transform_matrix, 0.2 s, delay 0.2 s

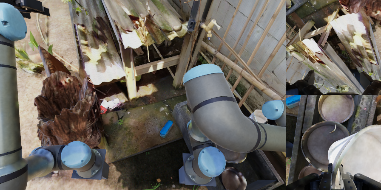R 192 -617 440, 7 6 -100, 54 -84 -1, 13. L 374 386 956, 67 -29 -68, 16 96 -24, 88. Camera -163 -15 1269, 55 4 -83, 5 -100 -1
right matrix: 0.839 0.541 0.067 0.192 0.538 -0.841 0.058 -0.617 0.087 -0.013 -0.996 0.440; gripper: 0.013
left matrix: -0.724 0.161 0.671 0.374 -0.052 0.957 -0.285 0.386 -0.688 -0.241 -0.685 0.956; gripper: 0.088

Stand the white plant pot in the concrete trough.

right matrix: 0.891 0.449 0.068 0.167 0.447 -0.894 0.043 -0.633 0.080 -0.007 -0.997 0.443; gripper: 0.000
left matrix: -0.723 0.162 0.671 0.374 -0.051 0.957 -0.286 0.386 -0.688 -0.241 -0.684 0.955
